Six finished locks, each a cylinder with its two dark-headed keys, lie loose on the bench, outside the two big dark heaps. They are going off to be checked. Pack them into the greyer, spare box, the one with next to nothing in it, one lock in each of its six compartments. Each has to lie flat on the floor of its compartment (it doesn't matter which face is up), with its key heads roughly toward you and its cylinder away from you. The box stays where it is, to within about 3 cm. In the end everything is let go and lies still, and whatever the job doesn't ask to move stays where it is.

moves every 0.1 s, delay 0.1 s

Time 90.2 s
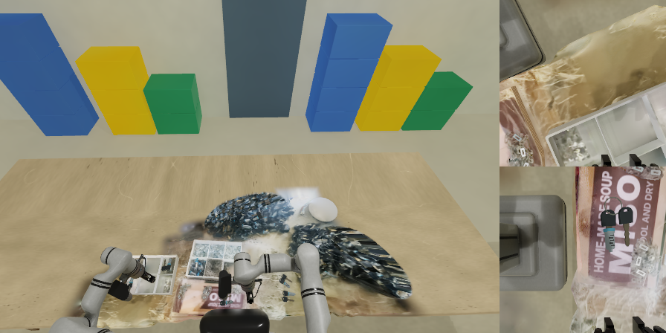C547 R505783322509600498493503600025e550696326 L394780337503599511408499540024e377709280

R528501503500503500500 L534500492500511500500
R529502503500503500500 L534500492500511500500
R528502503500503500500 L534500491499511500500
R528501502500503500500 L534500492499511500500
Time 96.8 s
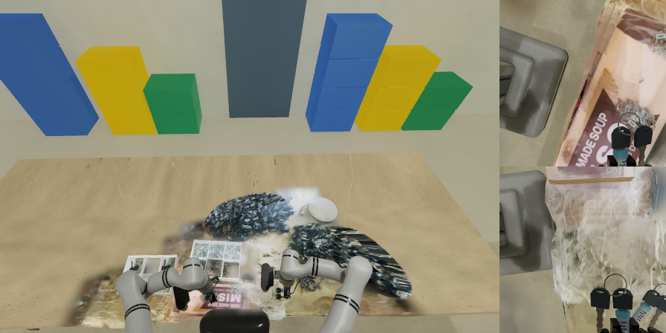C547 R541785328507600500504500600012e585696316 L463782323512599504460501592012e405716309

R468495500500496500490 L462499511500486501490
R469497500500497500490 L463499511500486501490
R469498499 L463499511500486501490
R469499498500497500490e470508511 L464499511500486501490
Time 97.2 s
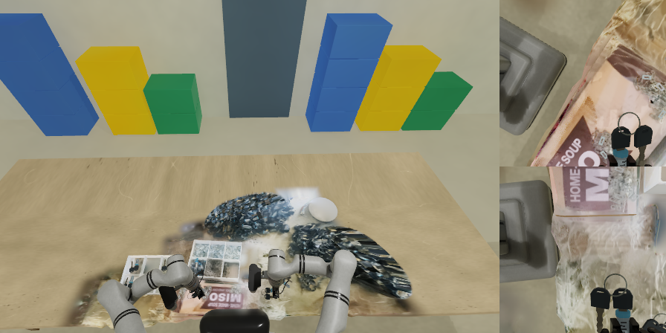C547 R528784327507600500502500600012e574698322 L446782327509599506441501581012e394715302

R469499498500496500490e469508510 L464500510500486501490
R468499499500497500490 L464500510501487501490
R468499500501497500490 L463499511501487500490
R468499499501497500490 L463499511501486500490
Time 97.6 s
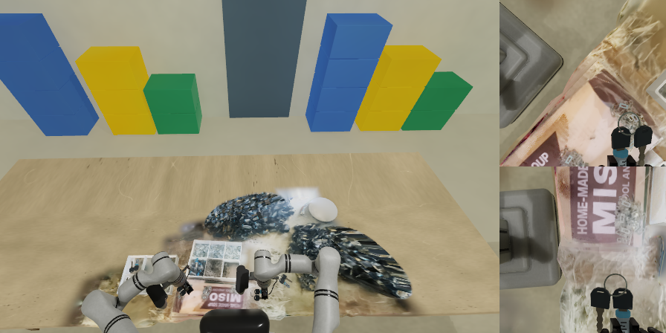C547 R516784326506600500499500600012e562700325 L432782331508599508427500569012e387714294

R469499498500497499490 L463499510500486501490
R469499499500497499490 L464499510500486501490
R469499498500496500490 L464499511501486500490
R470499497501496500490 L463499511501487500490
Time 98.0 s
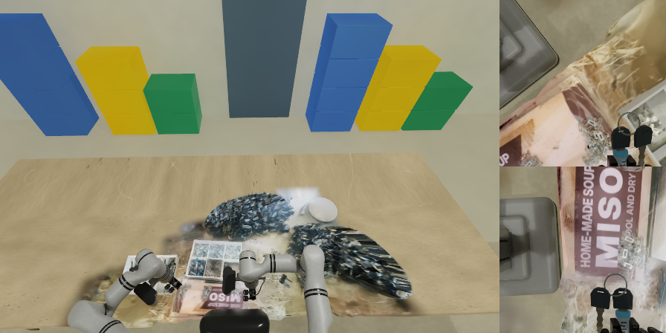C547 R504784326507600500496500600012e550700326 L418782335506599509415500553012e382712288

R469499497 L463499511501486501490
R468499498500497500490 L464498511501486501490
R468499499 L464499510501486500490
R468499497500497500490 L463499510501486500490
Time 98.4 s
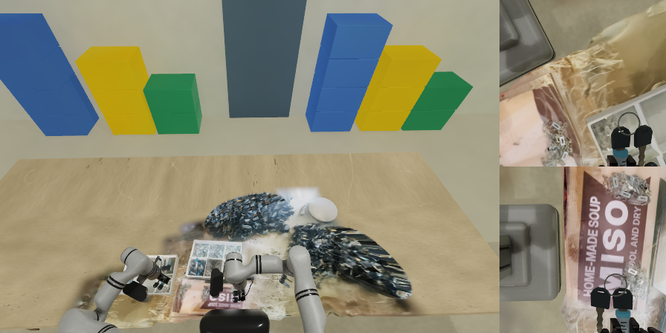C547 R494784325507600500494500600012e540699325 L406782338504599511407500538012e379711284

R469501496501497500490 L463499510501487500490
R471502497 L466499511501488501490
R481501498500498500490 L478500507501492501490
R486502499500497500490 L483501506501493500490
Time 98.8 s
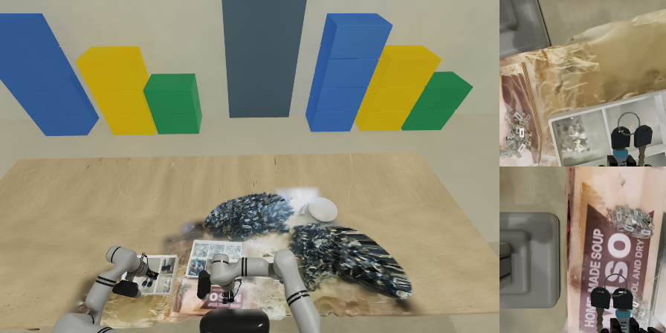C547 R482785324507600501491500600012e529699322 L392783341502599512402499520012e378710281

R487503499 L482502506501492500490
R486503498 L482502505501492500490
R491501499 L489500504501495500490
R494502499 L492503503501494500490
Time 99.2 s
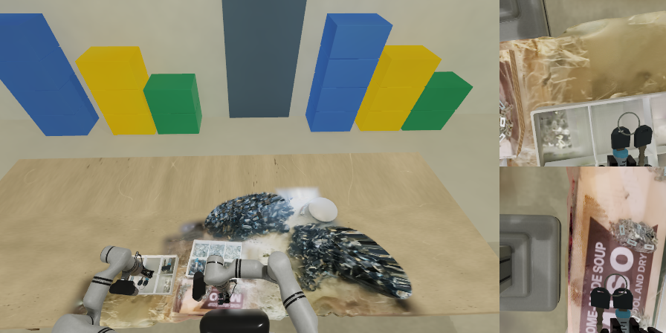C547 R479786323507600500490500599012e525700321 L386784343501599513401500511012e378710281

R495504500501498501490 L493505503501493500490
R495504500 L494506502501494500490
R497504500 L495504502501495500490
R498505500 L497505501501496500490
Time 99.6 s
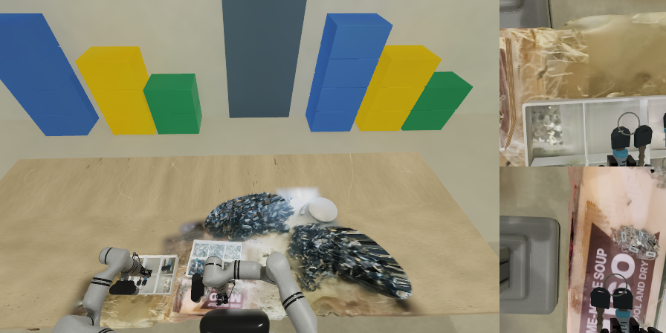C547 R477787323506600501488499599012e524700320 L384786343500599514400500503012e378711280

R499506500 L499506501
R500506500 L500507501
R501504500 L500504501
R500502500
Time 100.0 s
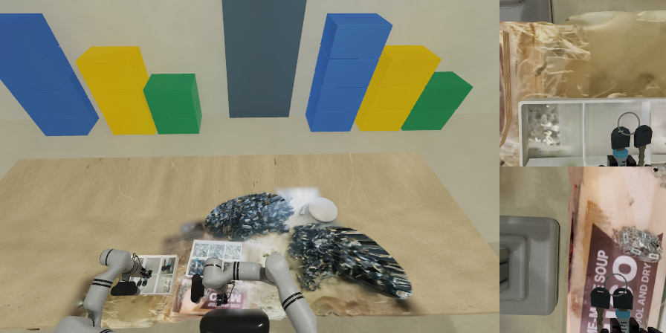C547 R477790323506600501488499599012e523702320 L383789344500599515400500500012e378712280

hold
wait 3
R500507500 L500505501
R500513500500499499490 L500511501499500501490
R501514499 L500515500
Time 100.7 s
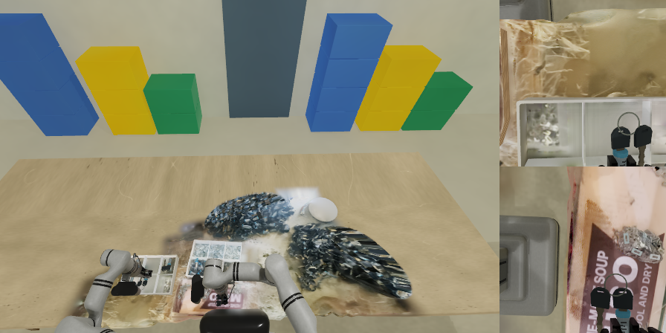C547 R477791324507600502488499599012e523702319 L383790344499599514400499500012e378713280

R500510499 L501514501
R500507499 L501511500
R500506500 L500510499
R501506500 L500509500
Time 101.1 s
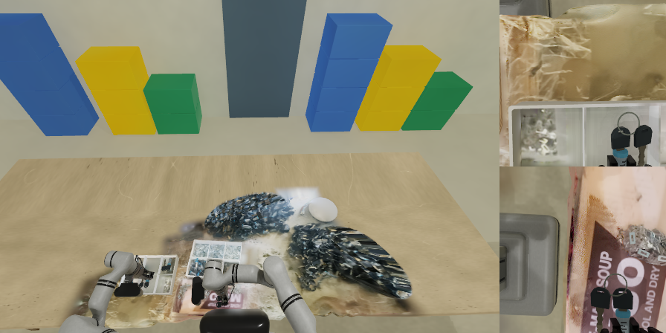C547 R477795323507600501487499599012e522704319 L383796344499599514400499500012e379715280

R501505500e499496500 L500508500
R500504499e499494500 L500505500
L500505499
L500507499
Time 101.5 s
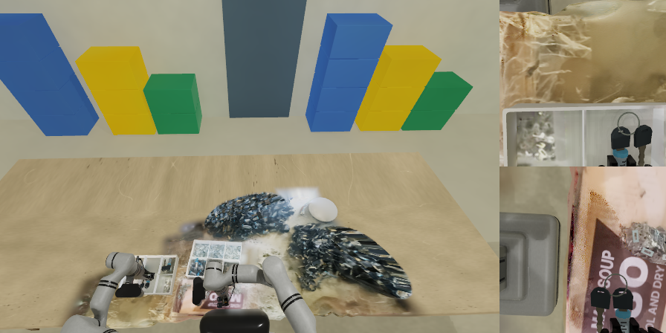C547 R477797323507600501487500599012e522704319 L383798344499599514400499500012e380717280

L500506499
L500503500
hold
hold
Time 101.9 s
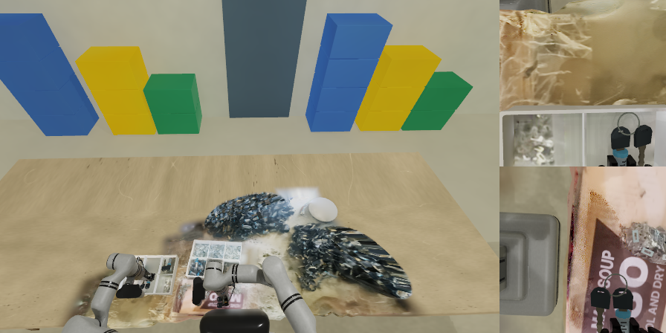C547 R477797323507600501487500599012e522704319 L383800344499599514400499500012e380717280

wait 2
R499499500500499500514 L500500500500500500514
R499499500500499500514 L500499500500500500509
R499499500500500500512 L500499500500500500506
hold
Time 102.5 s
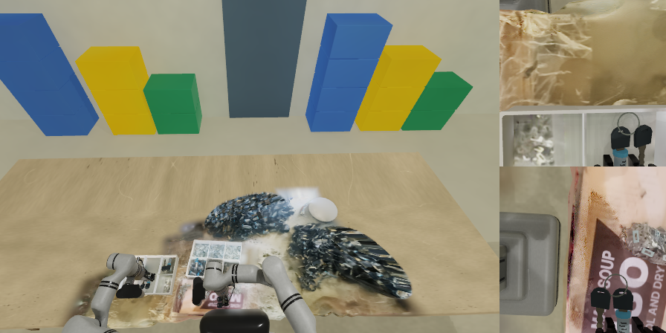C547 R477797323507600501487500599024e522703319 L383800344499599514400499500021e380717280

R500490500 L500487500
R500480500500501500500 L500475500
R506474502501504500500 L502467500500505500505
R513474503501506500500 L506466498499511500505
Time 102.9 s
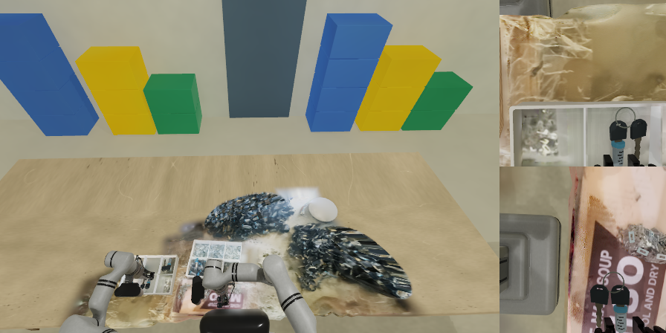C547 R477792323507600501489500599025e523701320 L384793344500599514400500502021e379715281

R520480505500507500500 L514470496499513501500
R525486506499508501500 L522475494499512501500
R530491506499509500500 L528483492499513500500
R531493506500509500500 L530487493499513500500
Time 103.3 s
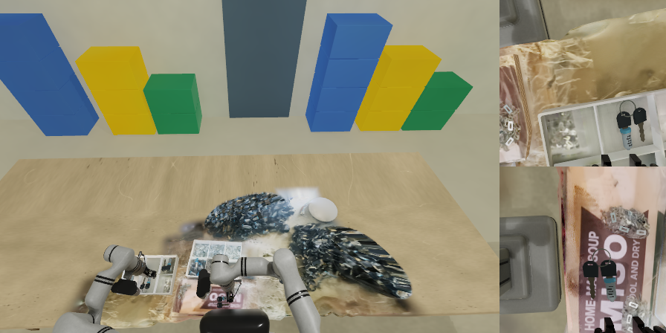C547 R485785325507600501499499600025e531697323 L391783342502599512402499519024e378709282

R531496506500508500500 L532492492499513500500
R532498506500508500500 L533495491499513500500
R532500506499508500500 L534499490499514500500
R532500506499508500500 L534500491499514500500
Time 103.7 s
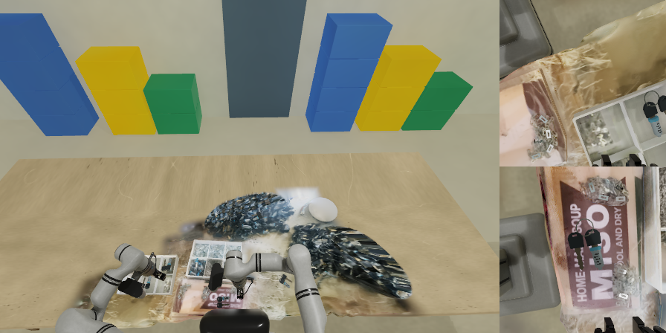C547 R496783327506600500509499600025e543696326 L404780339504599511407500537024e379709285

R532500506500509500500 L535501491499513499500
R532501505500509500500 L535500491500513499500
R532501505500508500500 L535500490500513499500
R532501506500508500500 L535500490500514500500
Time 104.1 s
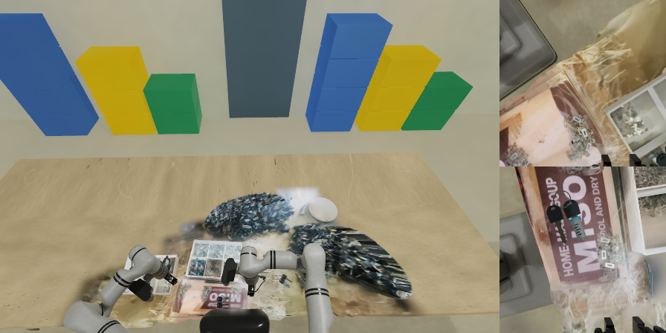C547 R509783329506600499522499598025e556696326 L420780336507599509417500556024e383711290

R531501506499509500500 L535500491499514500500
R531500506499509500500 L535500492499514499500
R530500504500508500500 L535500491500513499500
R531500504500508500500 L534500490500513499500
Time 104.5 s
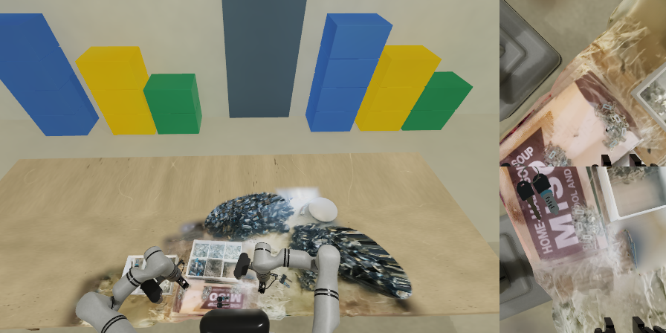C547 R521783332506600499532499595025e567695324 L435780333509599507430501571024e388712297

R531500505500509500500 L534500491500514499500
R531500505499509500500 L535500491500514499500
R531501504499508500500 L535500491501514499500
R531502504500508500500 L535500491501513499500
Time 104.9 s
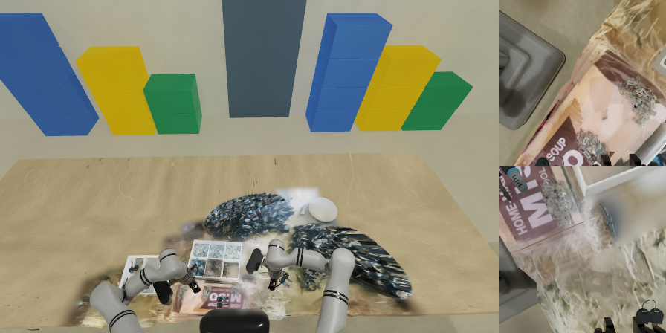C547 R533783334506600498543500590025e577695321 L449780329512599506445502583024e395714303

R530502504500509500500 L535500491500513499500
R529503505500509500500 L535500491500514499500
R526504504500508500500 L534500491501514499500
R521505502499508500500 L532500492501513499500
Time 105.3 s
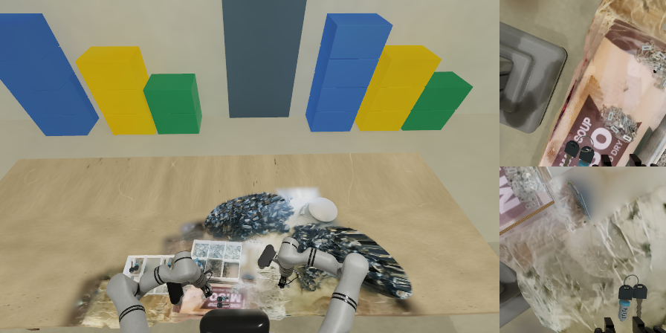C547 R542784336506600497551499586025e584694317 L461780327514599504459502591024e402715308

R513504502499505500500 L522500495501508499500
R508505501500505500500 L518501496501507499500
R506506500500505500500 L517503496501508500500
R507506500500504500500 L518502496500508499500
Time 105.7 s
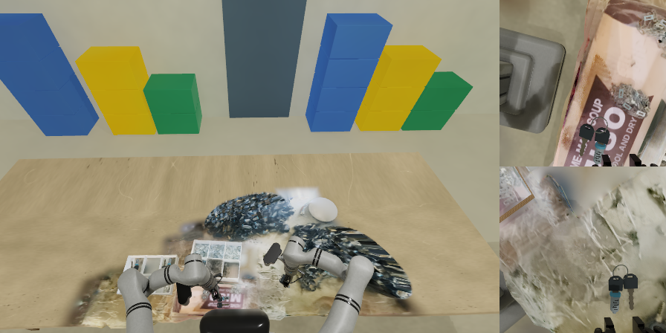C547 R547786337505600497558500582025e587695315 L470780325515599504472501596024e409715312

R505504499 L511501497500505499500
R504505499 L508502498500505500500
R503505499 L508504498501507500500
R502506499 L509504498501506499500
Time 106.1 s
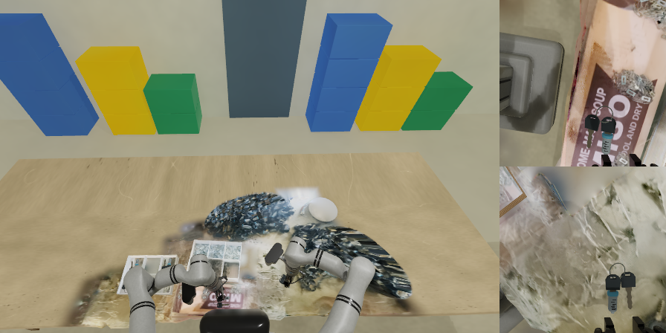C547 R548787337505600497560499580025e588695315 L474781324516599503480501598024e412715313

R502505499 L507503498500505499500
R502504498 L504501498500503499500
R502502498 L502503499
R502501499 L501507499
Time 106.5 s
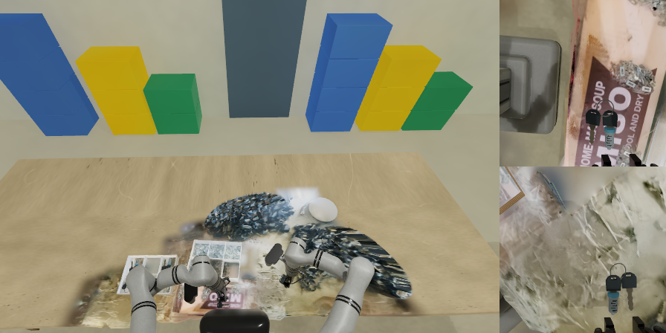C547 R548788337505600497560499580025e588696315 L477782323517598502486500599024e413716314

R502501499 L501508499500501500500
R502501499 L501505499
hold
hold
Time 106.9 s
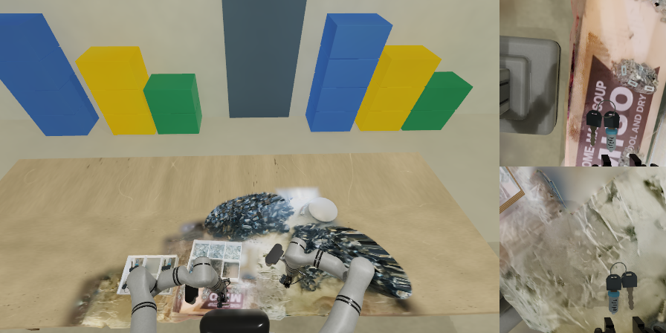C547 R548789337505600496560500580025e588697315 L477784323517598502487500599024e413717313

hold
R498509500499501499500 L499509500
R497518501 L499518501499498500500
R496514500 L499514500
R496512500 L500511500
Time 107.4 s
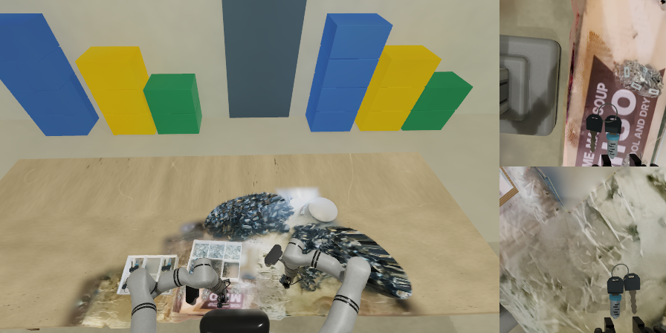C547 R548793337506600495561500580025e587699315 L477789323517599502486501599024e413720312

R498513500500501500500 L500512500
R498513500 L500512500500499500500
R499510500 L500510500
R499509500 L500508500
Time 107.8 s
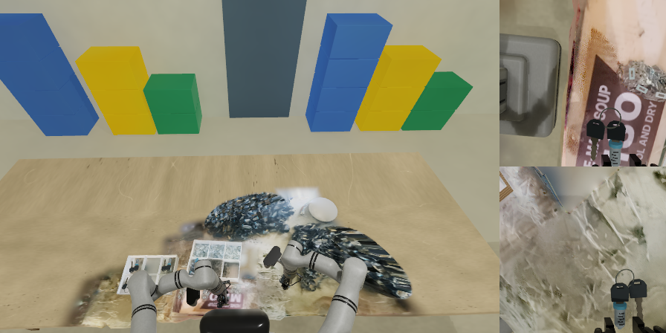C547 R547797338506600495561500579025e586702316 L477793324517598502485500599024e413722311

R500508499 L500508500
R499506500 L500506500
R499506500 L500506499
R499507500 L500506499
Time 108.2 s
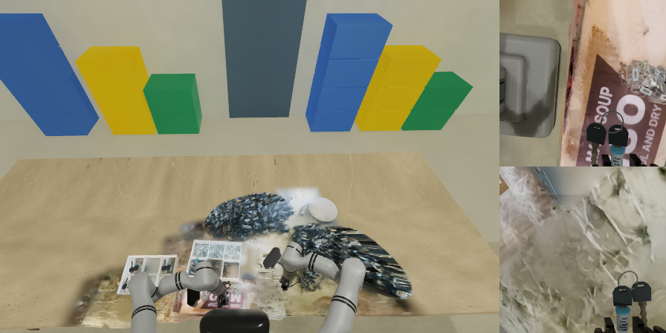C547 R547800338506600496561500579025e585703316 L477796324517598502485500599024e412723310

R500506499 L500505499
R500503499500500500475 L500503500500500500476
R500502500500500500475 L500501500500500500476
R499501500500500500486 L500500500500500500486
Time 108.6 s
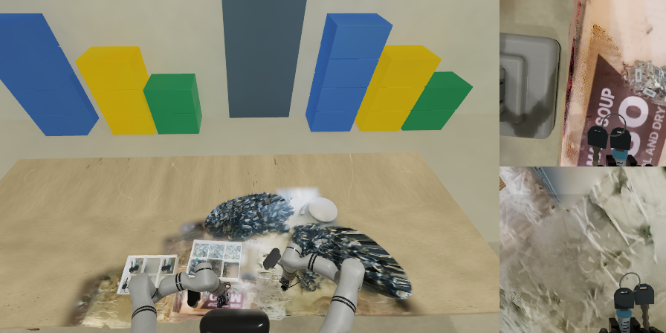C547 R547802338506600495561500579014e585704316 L477797323517598502485500599013e412724309

R499501500500500500488 L500500500500500500489
R499501500500500500488 L500500500500500500489
R499501500500500500488 L500500500500500500489
R499492500 L499488500500497501490
R499483500500499500490 L499477501500495501490
R496475501500495500490 L492471506500493501490
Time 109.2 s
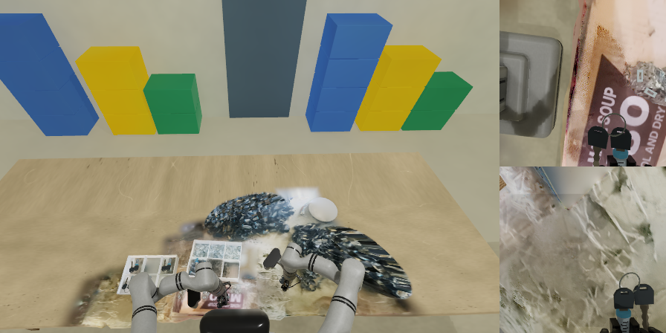C547 R548799337506600495562500579013e585703316 L477793323517599502481501598012e412722310

R493473501501493501490 L483472509500490501490
R488474499501493501490 L474478512500488501490
R485476499501493500490 L471484514500488502490
R479480498501492500490 L467491515499487502490
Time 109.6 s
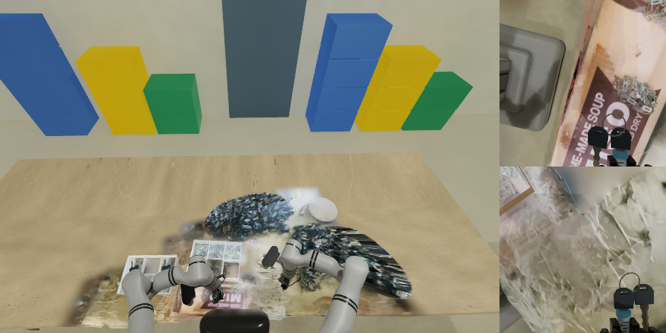C547 R544790336506600495554500584013e584698317 L468784327515599504466501594012e408718310

R476484497501492500490 L467494515499487501490
R473488495500492500490 L465497515500486501490
R472491495500492501490 L466498515500487502490
R471493494500492501490 L466499515500487502490
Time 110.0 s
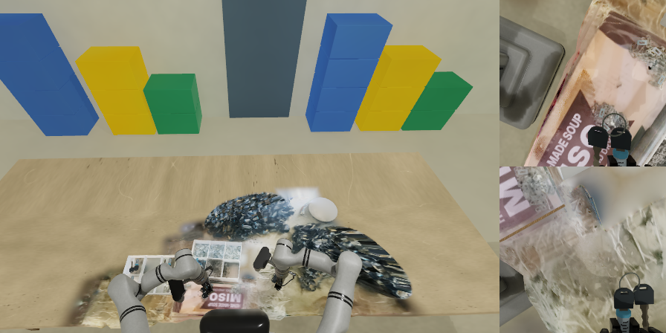C547 R536785334507600496547500588013e579696320 L457782332513599506451501587012e401716307

R471495494501492500490 L467499515500487501490
R470497493501492500490 L466500515500487501490
R472498494500492500490 L467500516500487501490
R472499494500492500490 L467499516500487500490
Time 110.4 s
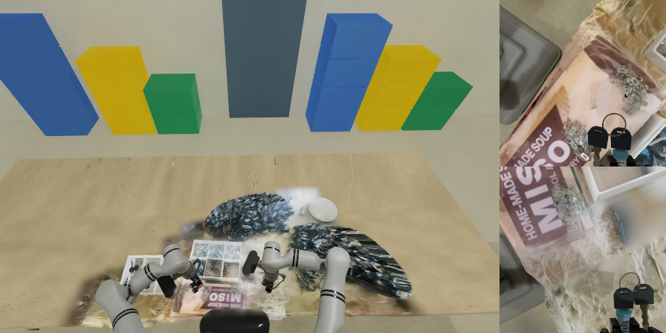C547 R524784331507600497537500593013e569696324 L443782338510599507435501576012e394714302

R472499494500492500490e474506507 L467499516500487500490
R472499493501492500490e474507506 L467499515500487501490
R472499494501492500490 L467499515501487501490
R471499494500492500490 L467499515501487500490
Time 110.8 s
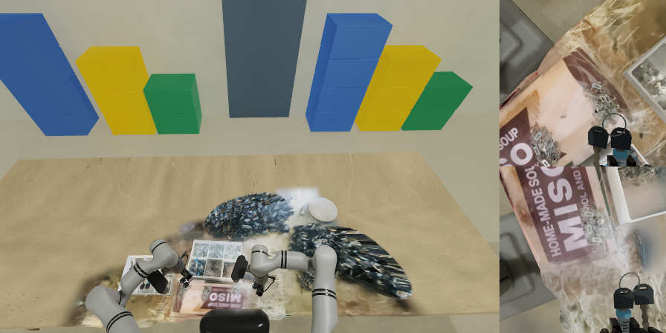C547 R514784328507600498527500596013e560698326 L430782344508599509422501563012e390712299

R471499495500492500490 L466499515501487500490
R472499493501492500490 L467499516501487501490
R473499493501492500490 L467499516501487501490
R472499494500492500490 L468498516501487500490
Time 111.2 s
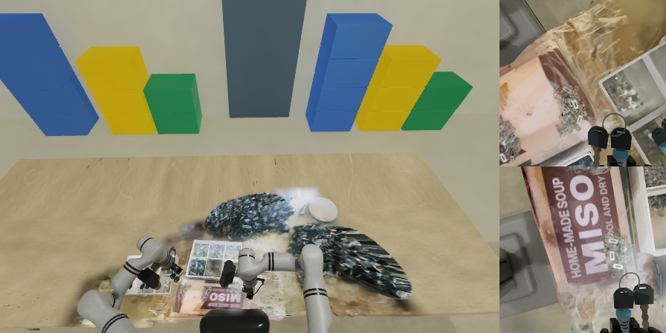C547 R504784326507600498519500598013e550698326 L418782349506599511413500550012e387711296

R472499494500493500490 L467498515501487500490
R471499492501493500490 L467499515501487500490
R471499492501492500490 L467499515501487500490
R471499493500492500490 L467498516501487500490
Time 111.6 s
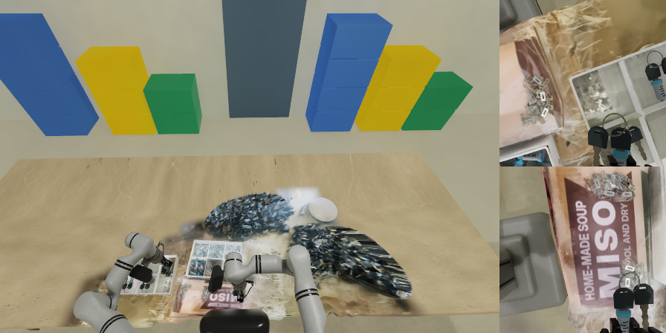C547 R493784323507600499508500600013e538698325 L403783355504599513405500530012e386709296

R471500493500492500490 L468497517501488500490
R473502492500492500490 L469498517502488500490
R475503493500493500490 L471499516502488500490
R484501496501496500490 L481499510501493500490
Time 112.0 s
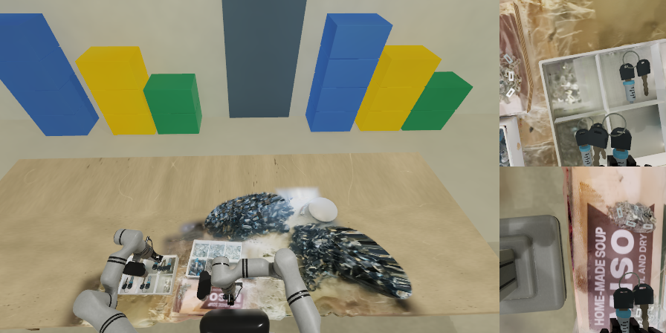C547 R484785321508600500500500600013e530698323 L392783360502599514401500515012e386708297

R488502496501495501490 L485499509501493500490
R489503497501495500490 L485501509502492500490
R489503498500495500490 L486501509502493500490
R493502499500497500490 L493500506501496500490
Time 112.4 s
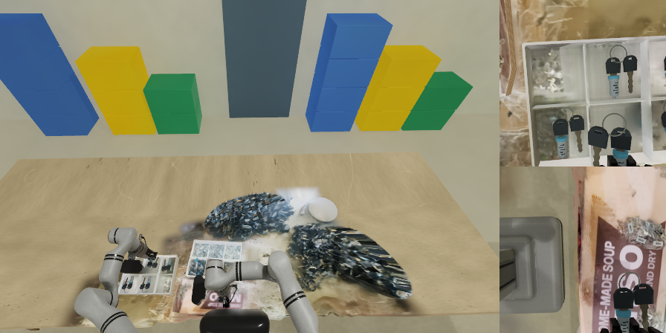C547 R479786319508600500493500600013e525699321 L384784363501599516400500503012e387707298

R496503499501498500490 L495502505501495500490
R496504499501497500490 L496505505501494499490
R496504499500496500490 L495506503501494500490
R497504500500497500490 L496504503501495500490
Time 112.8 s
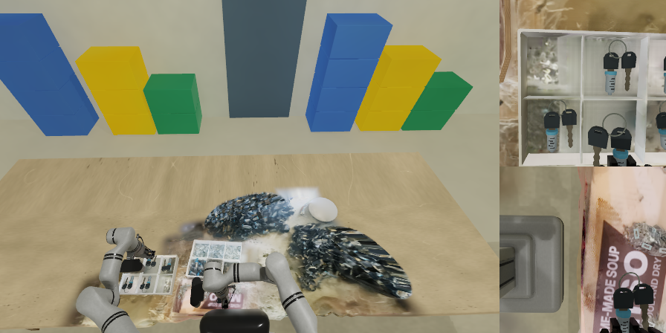C547 R478788319508600500489501599013e523700320 L382785365499599517400500495012e388707299

R498504500 L498505502
R498504500 L499506501
R499505500 L501507501500499500490
R499503500 L500504500
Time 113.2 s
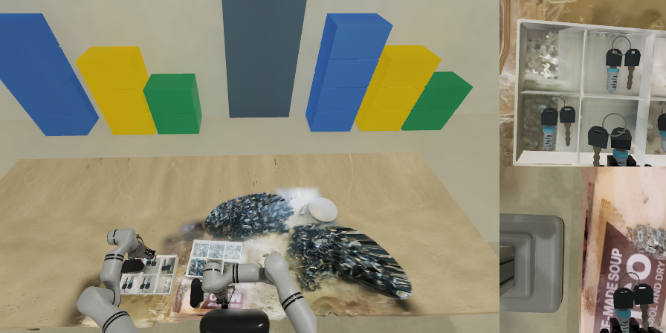C547 R477789319508600501488500599013e523700320 L382787365499598517400500493012e388708299

hold
hold
hold
R499507500 L500505499
R500513501 L500510499
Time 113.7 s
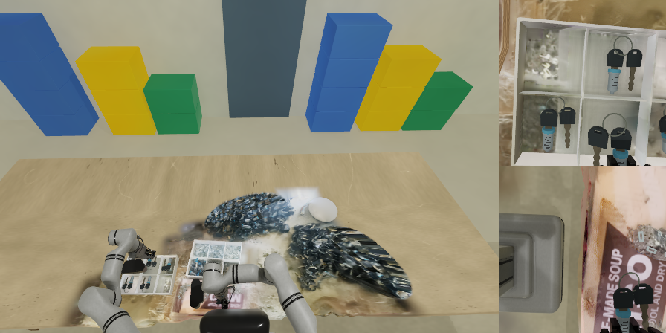C547 R477790319508600501488500599013e523701319 L381788365499598517400500493012e388709299

R501514500 L500514498
R500511500501499500490 L500513499
R500507499 L500511499
R500506499 L500509500
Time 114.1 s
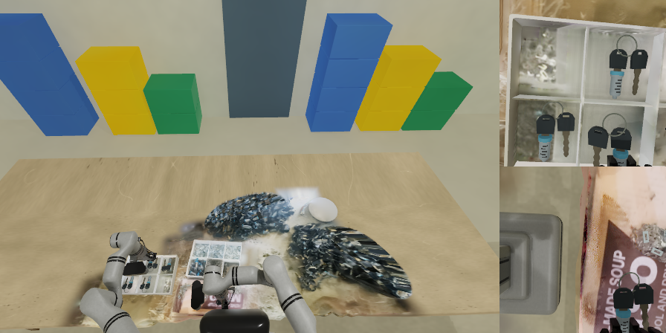C547 R477795319508600502487499599013e522703319 L381793365499599517400500492012e389711298

R500505499 L500508500
R500505500e499496500 L500508500
R500504500e499494501 L500505500
L500505500
